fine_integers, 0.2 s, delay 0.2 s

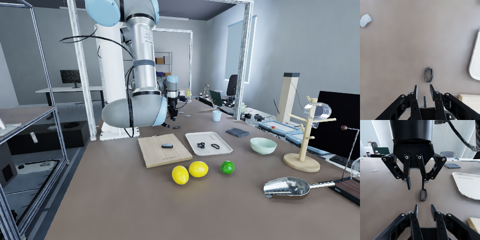R 329 -74 36, 81 13 -58, 16 -99 0, 42. L 382 -40 73, 0 0 -100, 13 -99 0, 40. Camera 49 -1247 464, 29 91 -31, 95 -31 0
32904,-7417,3580,-27179,-2181,-14087,4223,38218,-3979,7251,-31331,-2069,-35,4032

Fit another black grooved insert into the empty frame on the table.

32886,-7404,3576,-27181,-2180,-14094,4188,32766,10528,2423,-31409,241,12,4053
